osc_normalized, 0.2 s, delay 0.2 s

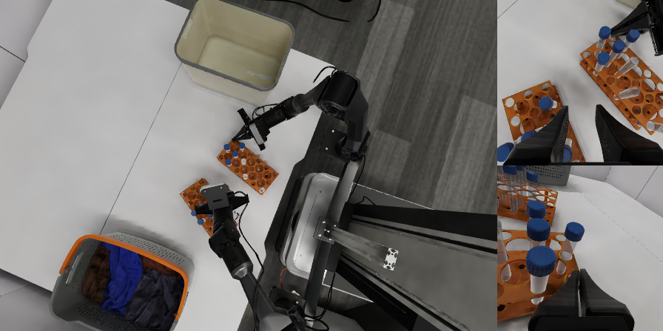R 384 -178 71, 62 67 -40, 78 -55 28, 0. L 349 17 153, 33 -46 -82, -82 -58 0, 31. Camera 270 8 1033, 3 -12 -99, -92 -39 1

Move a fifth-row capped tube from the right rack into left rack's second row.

[-0.003, -0.001, -0.002, 0.000, 0.000, 0.000, 1.00, 0.035, -0.138, -0.020, 0.008, 0.000, -0.036, 0.40]
